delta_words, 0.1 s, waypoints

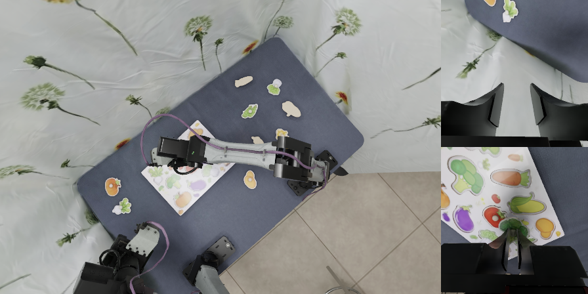R -112 903 73, -36 93 -3, -18 -4 98, 13. L -283 728 -231, -35 91 22, 78 41 -47, 49. Camera 964, 0 99 11, 100 0 0

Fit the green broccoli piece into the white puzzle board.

R left 49 up 12 near 54 tipaway 5 cw 11 tipleft 6 close 13 L right 0 tipleft 1 open 1
